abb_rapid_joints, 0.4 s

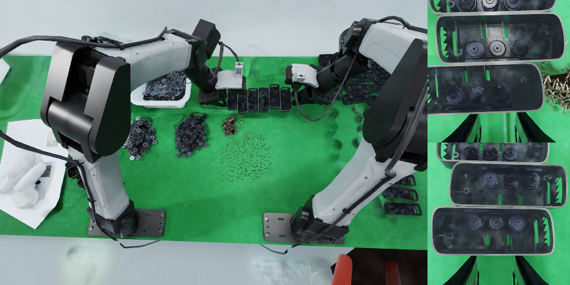R joints -13 115 83 -63 -28 -105, 358 -233 54, 3 48 -88, 100 -1 3, 27. L joints -26 118 85 -43 24 64, 360 -19 38, 1 -45 -89, -100 3 -2, 28. Camera 6 -18 604, 35 4 -93, 3 -100 -3
T_ROB_R: MoveAbsJ [-13.2,114.5,82.5,-63.2,-28.1,-104.6], vmax, fine, tool0;
T_ROB_R: g_MoveTo 27.1;
T_ROB_L: MoveAbsJ [-25.8,118.4,84.6,-43.5,24.1,63.5], vmax, fine, tool0;
T_ROB_L: g_MoveTo 27.8;

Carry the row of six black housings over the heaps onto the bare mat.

T_ROB_R: MoveAbsJ [-9.5,99.1,68.9,-61.5,-34.7,-102.6], vmax, fine, tool0;
T_ROB_R: g_MoveTo 26.3;
T_ROB_L: MoveAbsJ [-27.0,100.6,71.3,-40.4,29.0,63.2], vmax, fine, tool0;
T_ROB_L: g_MoveTo 26.5;
